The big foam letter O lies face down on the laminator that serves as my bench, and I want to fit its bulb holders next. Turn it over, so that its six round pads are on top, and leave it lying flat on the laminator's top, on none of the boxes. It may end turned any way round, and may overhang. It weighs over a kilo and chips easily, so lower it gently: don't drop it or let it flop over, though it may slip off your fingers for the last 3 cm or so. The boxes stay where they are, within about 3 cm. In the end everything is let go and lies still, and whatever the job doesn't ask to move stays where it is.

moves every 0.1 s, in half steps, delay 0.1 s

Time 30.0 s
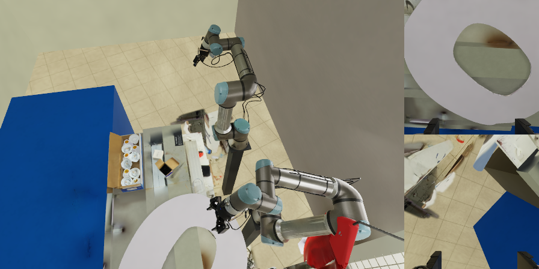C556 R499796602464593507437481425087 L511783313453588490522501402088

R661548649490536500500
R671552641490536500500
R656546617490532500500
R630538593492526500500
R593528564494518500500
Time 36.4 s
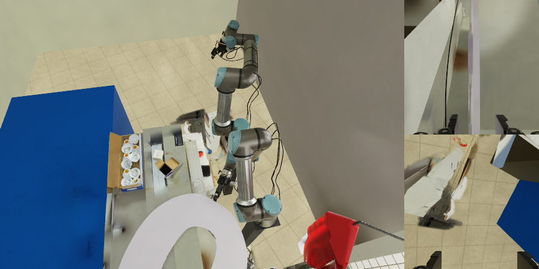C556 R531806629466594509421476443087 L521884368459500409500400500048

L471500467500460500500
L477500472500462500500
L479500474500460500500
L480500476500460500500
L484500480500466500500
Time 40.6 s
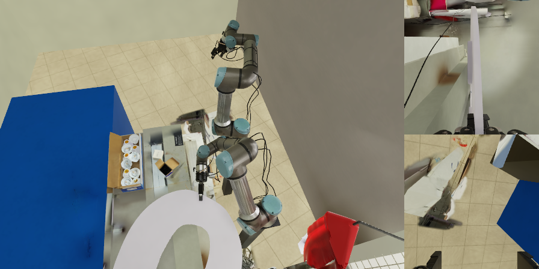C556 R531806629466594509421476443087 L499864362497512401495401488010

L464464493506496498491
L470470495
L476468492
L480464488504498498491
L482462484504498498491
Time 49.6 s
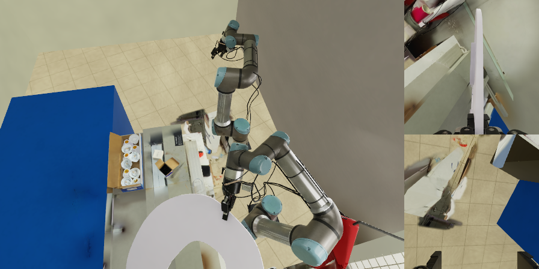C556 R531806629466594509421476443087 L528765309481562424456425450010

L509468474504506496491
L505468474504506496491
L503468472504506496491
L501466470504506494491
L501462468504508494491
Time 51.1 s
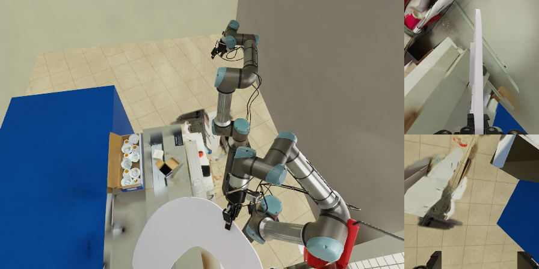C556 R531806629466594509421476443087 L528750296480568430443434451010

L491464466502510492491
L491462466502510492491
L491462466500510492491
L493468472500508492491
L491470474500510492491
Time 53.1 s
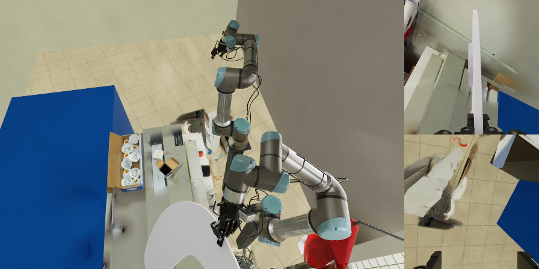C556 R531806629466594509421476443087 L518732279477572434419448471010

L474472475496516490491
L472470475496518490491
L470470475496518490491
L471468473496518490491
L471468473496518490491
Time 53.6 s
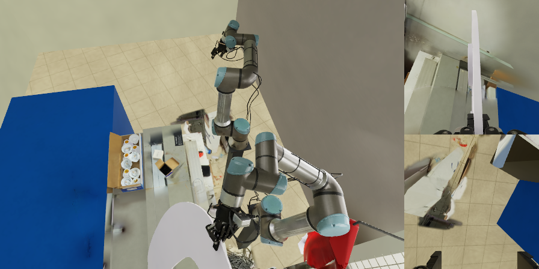C556 R531806629466594509421476443087 L514728275476572435414453480010

L478474480496514492491
L486482486496510496491
L492488492498506498491
L496492496
L498494498
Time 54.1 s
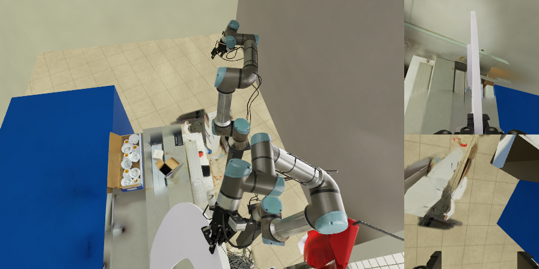C556 R531806629466594509421476443087 L511725273475572435412456486010

L500494498
L500496498
hold
hold
hold
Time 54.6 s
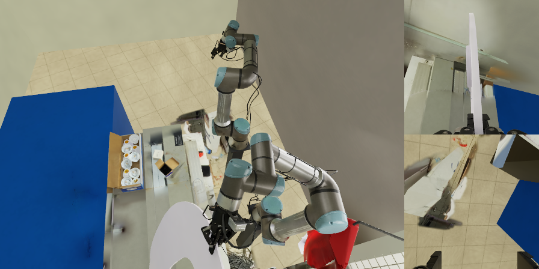C556 R531806629466594509421476443087 L511725272474572435412455486010

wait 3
L492494496498506496491
L484488490498510494491
L474482485496516490491
L466480481496518490491
L464478479494520488491
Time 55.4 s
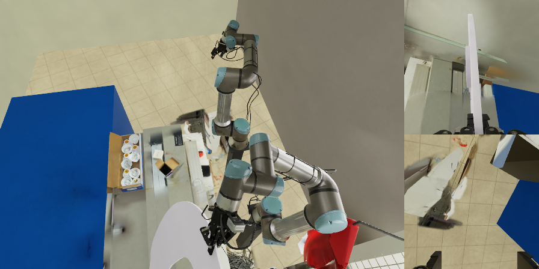C556 R531806629466594509421476443087 L509723271473572436410457490010

L466480481494518490491
L464480483494520490491
L462480483494520488491
L460480483494522488491
L458480483494522488491
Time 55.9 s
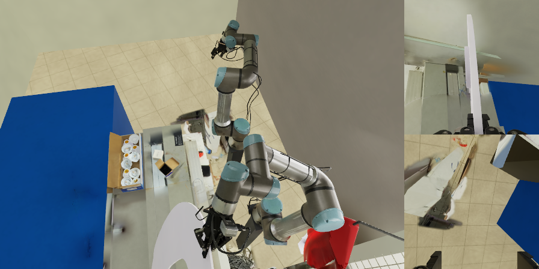C556 R531806629466594509421476443087 L504720268470571436407462501010

L458480483494524488491
L466484487496518490491
L464484489496520490491
L462484489496520490491
L458484491494522488491
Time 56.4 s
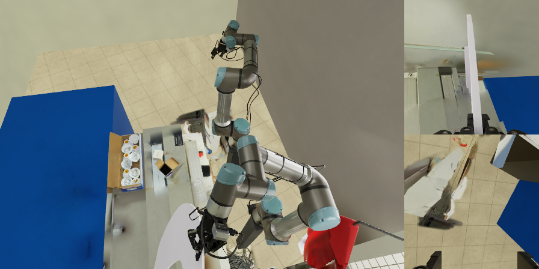C556 R531806629466594509421476443087 L499717266468571438406468512010

L456484491494524488491
L454484491494524488491
L452484493494524488491
L452484495494526488491
L450486495494526488491
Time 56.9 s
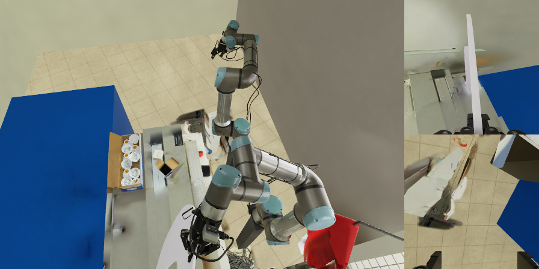C556 R531806629466594509421476443087 L492714265465572440407474524010

L450486497494526488491
L452488497494524488491
L452488501494526488491
L452490503494526486491
L452490503494526486491
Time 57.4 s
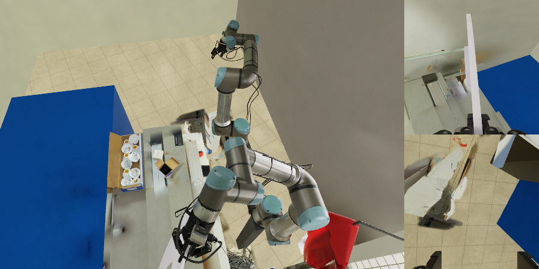C556 R531806629466594509421476443087 L485712264461572443409480537010

L452492505494528486491
L456494505494524488491
L456494507494526488491
L454496509494526488490
L454496511494528488490
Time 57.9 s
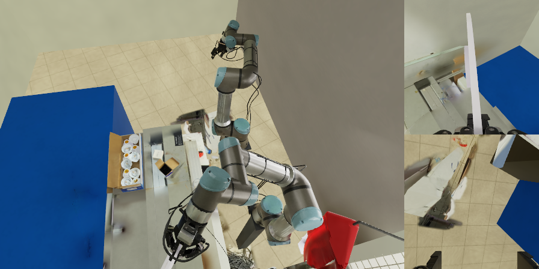C556 R531806629466594509421476443087 L478710265458573446414487549010

L452496511494530486490
L460498509494524488490
L460498513494526488490
L460500515494526488490
L458500517494528488490
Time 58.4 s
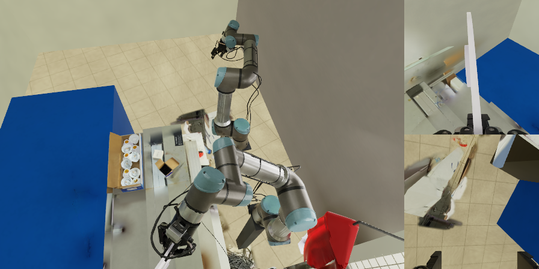C556 R531806629466594509421476443087 L472708267455573449421493561010

L456500519494530486490
L454500523492532486490
L454502525492532486490
L455502527492534486490
L457502529492532486490
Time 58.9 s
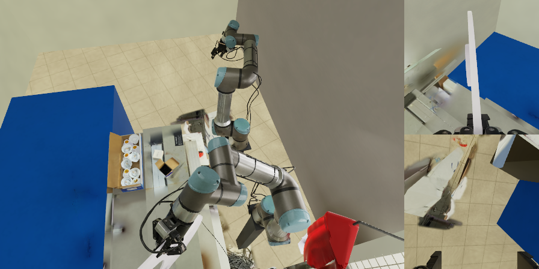C556 R531806629466594509421476443087 L466707270452574454431500573010

L459504533492534486490
L461504535492534486490
L463504537492534486490
L467504537492532486490
L469506539492532486490
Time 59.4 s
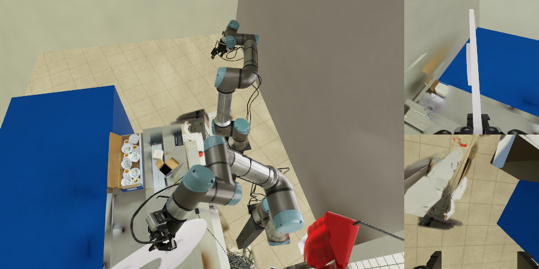C556 R531806629466594509421476443087 L460707275449576459445508583010

L473506541492532488490
L475508546492532488490
L475508546492532488490
L479508548492532488490
L483508550492530488490
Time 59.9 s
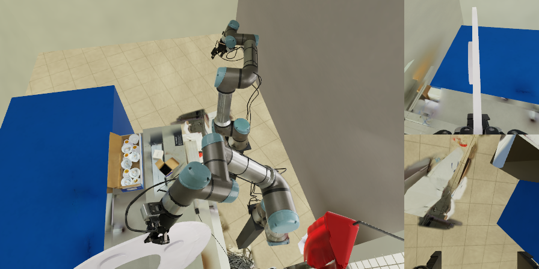C556 R531806629466594509421476443087 L457708281447577465460514590010

L485510552492528490490
L489510552492528490491
L489510552492526490491
L493510552492524492491
L497510552492522492491
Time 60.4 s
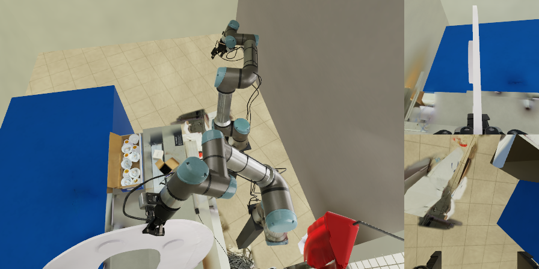C556 R531806629466594509421476443087 L455708288447579469474520594010

L499512552492520492491
L501512552492520494491
L501512552492520494491
L501510550492520494491
L501510550492518494491
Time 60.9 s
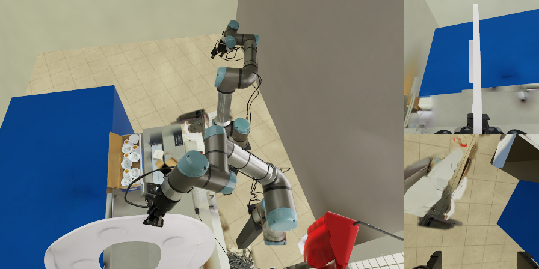C556 R531806629466594509421476443087 L455710295446579471484524596010

L503510550492516494491
L505512550492514496491
L505512550492512496491
L507514550492512496491
L505514550492512496491
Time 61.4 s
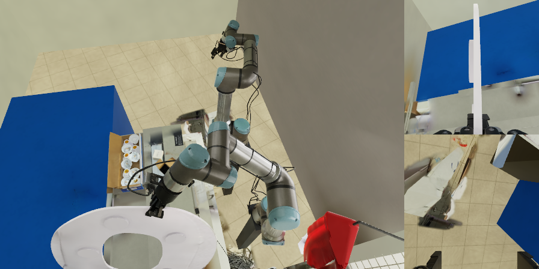C556 R531806629466594509421476443087 L456711303446579472492529596010

L505514550492512496491
L505514550492512496491
L507514550492512496491
L505512540494510498491
L505512540494508498491
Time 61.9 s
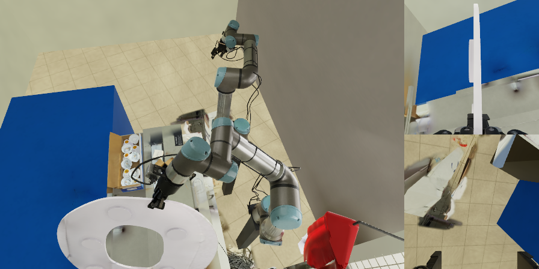C556 R531806629466594509421476443087 L457713310446579472499533595010

L505514540494506498491
L505514544494506498491
L505516546492506498491
L505518548492506498491
L505518548492506498491
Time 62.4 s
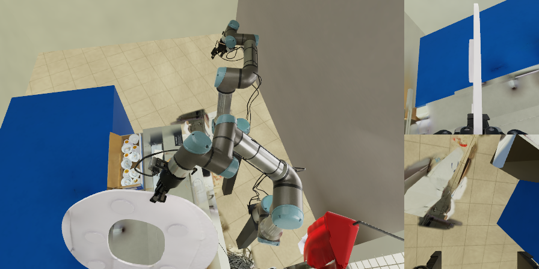C556 R531806629466594509421476443087 L458715316446579471502536593010

L507518548492506498491
L507518548492506498491
L505514540494506498491
L505516540494506498491
L505516540494504498491
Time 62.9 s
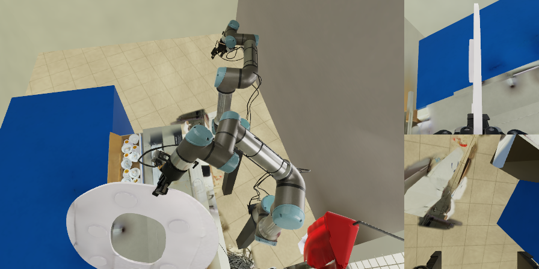C556 R531806629466594509421476443087 L459717322446578469505539592010

L505518542494504498491
L505520544492504498491
L505522546492504498491
L505522546492504500491
L505522548492504500491
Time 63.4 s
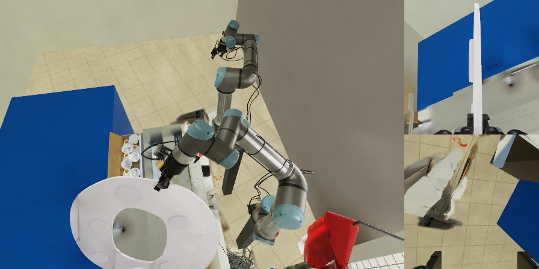C556 R531806629466594509421476443087 L459720328446577468507542590010

L503522548492504500491
L501518540494502498491
L501518538494502498491
L503520538494502498491
L503522540494502498491
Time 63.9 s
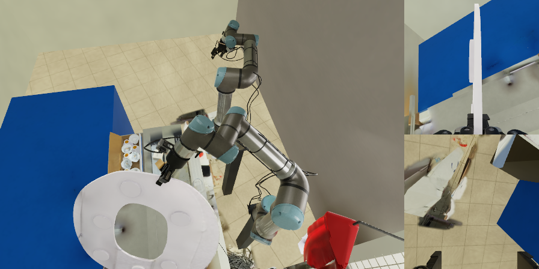C556 R531806629466594509421476443087 L460722335445576466508545589010

L503524544492502498491
L503524546492502498491
L501524546492502500491
L501524546492502500491
L501524546492502500491
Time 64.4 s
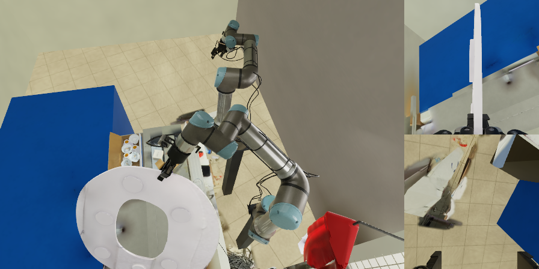C556 R531806629466594509421476443087 L460726341445575463509549587010

L501520538494502500491
L501520538494502498491
L501522538494500498491
L501524540492500498491
L499526542492500498491
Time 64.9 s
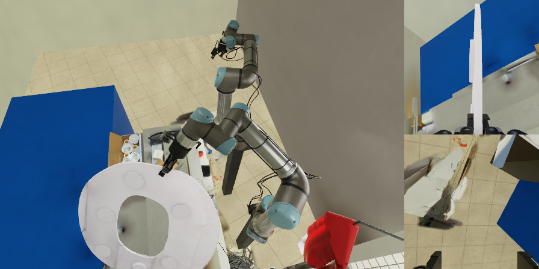C556 R531806629466594509421476443087 L460728347445574461509551585010

L499528544492500500491
L499530544492500500491
L499530544492500500491
L499530544492500498491
L499524536492500498491
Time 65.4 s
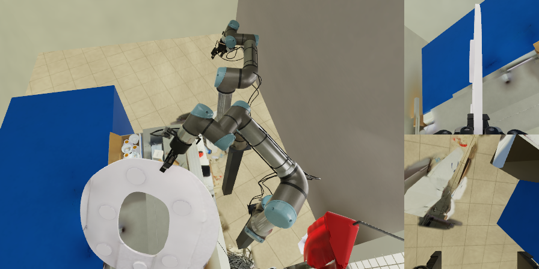C556 R531806629466594509421476443087 L460732353445573459509554583010

L497526536492500498491
L497526536492500498491
L495528538492500498491
L495530540492500498491
L495532542492500498491
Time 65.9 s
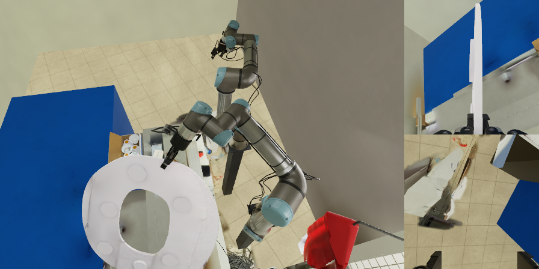C556 R531806629466594509421476443087 L460735358446572456509557581010

L495532544492500498491
L495532544492500498491
L495534544492500500491
L497528536492500500491
L495528534492500500491
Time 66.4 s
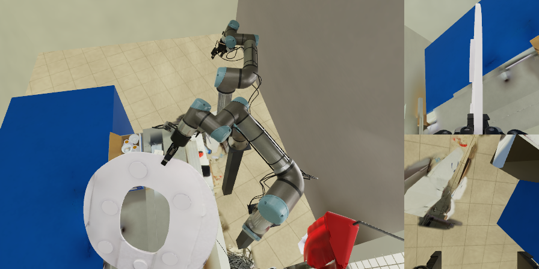C556 R531806629466594509421476443087 L459739364446570453509560579010

L495528534492500498491
L493530536492500498491
L493532538492500498491
L493534540492498498491
L493536540492498498491
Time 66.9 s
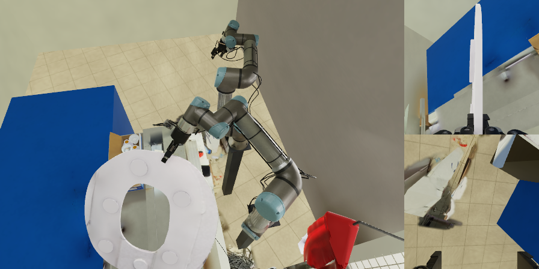C556 R531806629466594509421476443087 L459743369446568451509563577010

L493536542492498498491
L493536540490498498491
L493530534492500498491
L493528532492500500491
L493526528492500500491
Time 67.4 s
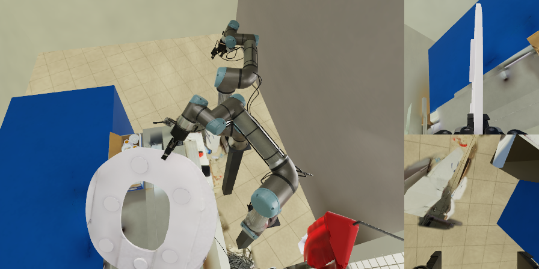C556 R531806629466594509421476443087 L458747375447567448509565575010

L493526528494500500491
L493526526494500498491
L494526524494498498491
L494524524494498498491
L494522522
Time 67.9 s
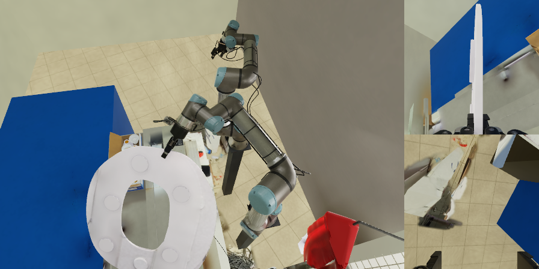C556 R531806629466594509421476443087 L457750378447565446508567573010

L494518520
L496516518
L496516516496500500491
L496514514
L496514514
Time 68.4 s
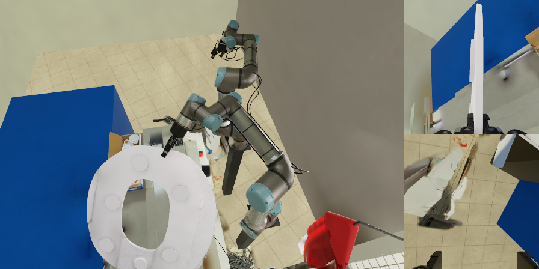C556 R531806629466594509421476443087 L456752381448565445508568573010

L498514512
L498512512
L498512510496500498491
L498510510
L498510510
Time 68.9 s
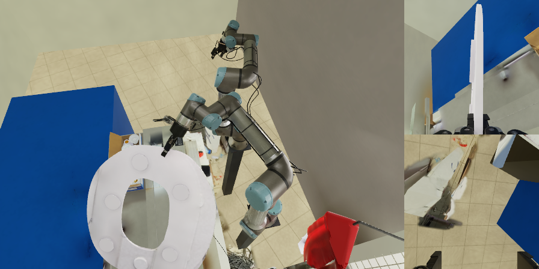C556 R531806629466594509421476443087 L455754382448564444508569572010

L498508508
L498508508
L498508508
L498508508
L498508508498500500491
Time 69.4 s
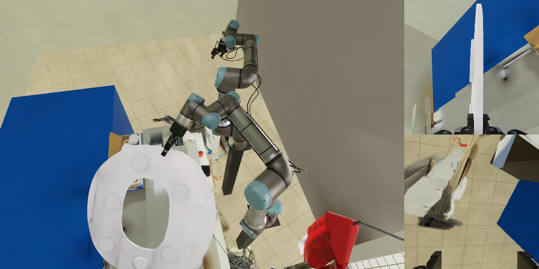C556 R531806629466594509421476443087 L455755383448564443508570571010

L498508510
L498508508
L498508508
L500506506
L500504504
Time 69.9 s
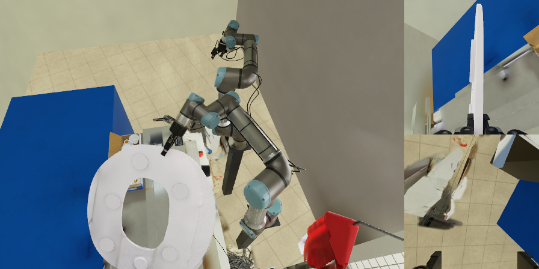C556 R531806629466594509421476443087 L455756384448564443508570571010

L500504504
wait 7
L500506508496498500491
L500512520
L497516528494496502491
L497518536
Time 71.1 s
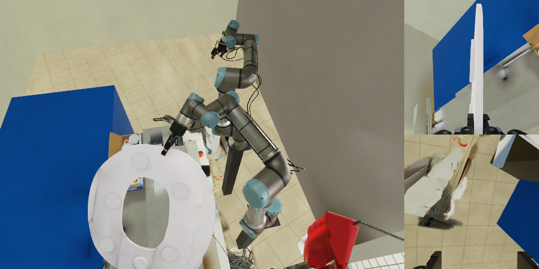C556 R531806629466594509421476443087 L455757386449563442508571570010

L497518540
L497520542496496502491
L497520544
L497520544496496502491
L497516536
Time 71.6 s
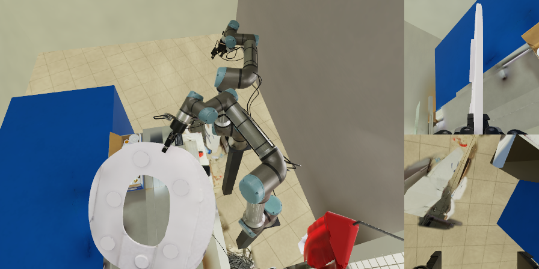C556 R531806629466594509421476443087 L454761392449561439506573568010

L493518534496496502491
L491518534
L489522536496496502491
L487524538496496502491
L485524538494496502491
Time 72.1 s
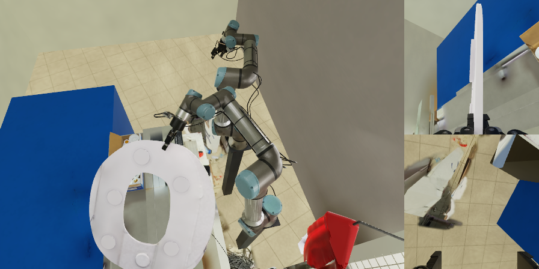C556 R531806629466594509421476443087 L453764397450559437504575566010

L485524538494496502491
L485526538494496502491
L485526538494494502491
L487520532496496502491
L485522530496496502491
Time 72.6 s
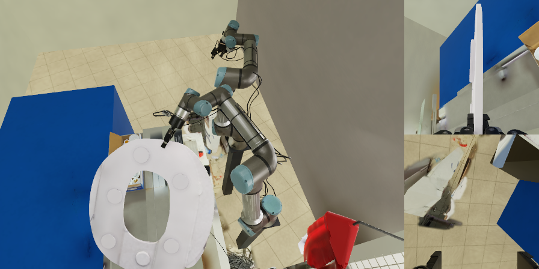C556 R531806629466594509421476443087 L451768403451557434502577564010

L485522528
L481526530496496502491
L479528530496496502491
L479528530494494502491
L479530530494494502491
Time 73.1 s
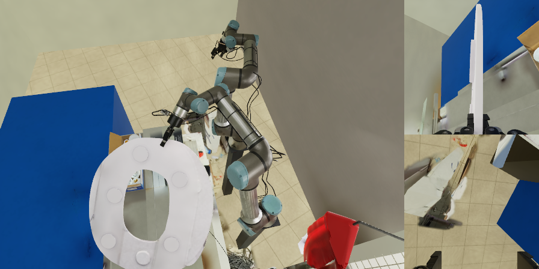C556 R531806629466594509421476443087 L449772407452555431500578562010

L479530532494494502491
L479530532494496500491
L481524526
L482526524496498500491
L482526524496498500491
